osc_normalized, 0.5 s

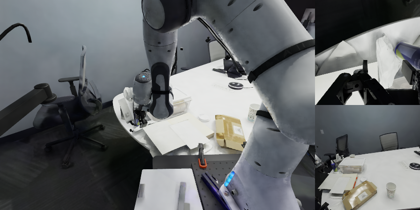R 477 360 113, 35 12 -93, 86 35 37, 60. Camera -267 304 670, 86 -5 -51, -6 -100 0

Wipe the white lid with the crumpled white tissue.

[0.000, -0.001, -0.004, 0.000, 0.000, 0.000, -0.35]
